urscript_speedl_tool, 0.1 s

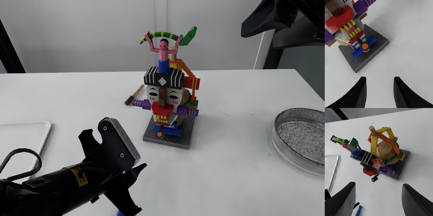R 141 118 297, -43 66 62, 90 40 19, 50. L -59 355 264, 51 51 69, 58 40 -71, 31. Camera 470, -1 65 76, 100 1 0

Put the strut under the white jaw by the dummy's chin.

speedl(in_tool([0.000, 0.000, 0.000, 0.00, 0.00, 0.00]), a=5) # right
rq_move(127) # right
speedl(in_tool([-0.061, 0.015, -0.015, -0.25, -0.39, -0.57]), a=5) # left
rq_move(177) # left
